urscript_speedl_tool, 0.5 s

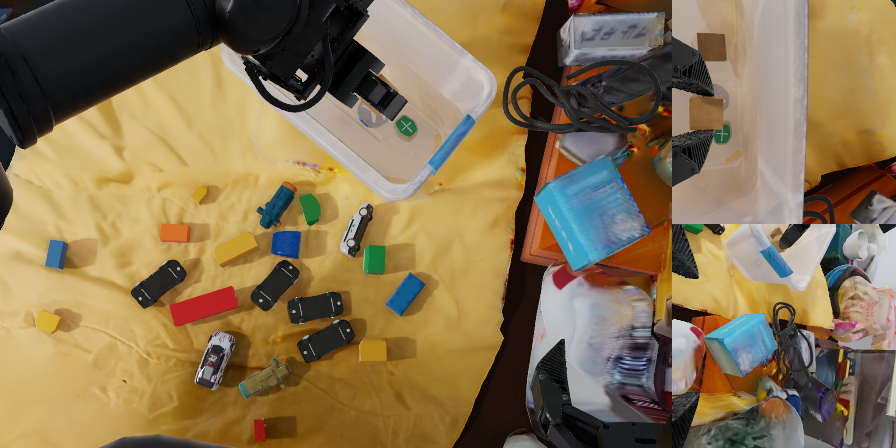R 251 767 43, 5 60 80, 100 -1 -5, 95. L 47 907 320, 35 93 10, 71 -20 -68, 32. Camera 993, 0 98 18, 100 0 0

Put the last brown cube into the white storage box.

speedl(in_tool([0.000, 0.000, 0.000, 0.00, 0.00, 0.00]), a=5) # right
rq_move(0) # right
speedl(in_tool([-0.014, -0.014, 0.041, 0.00, 0.00, 0.00]), a=5) # left
rq_move(255) # left
